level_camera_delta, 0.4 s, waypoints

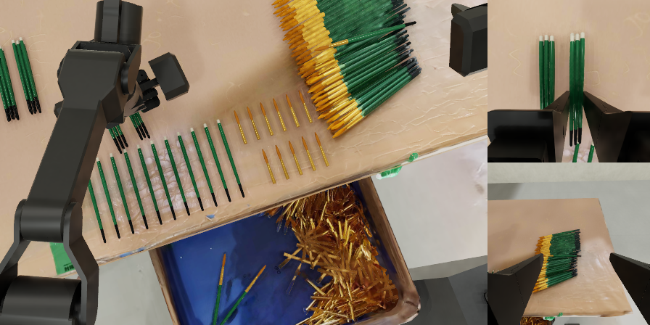R 279 525 318, -25 64 73, 95 2 31, 86. L -180 781 292, -11 97 23, 89 0 45, 13. Camera 805, 0 97 25, 100 0 0

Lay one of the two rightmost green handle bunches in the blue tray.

R500500500500500500501 L505481489500500500495
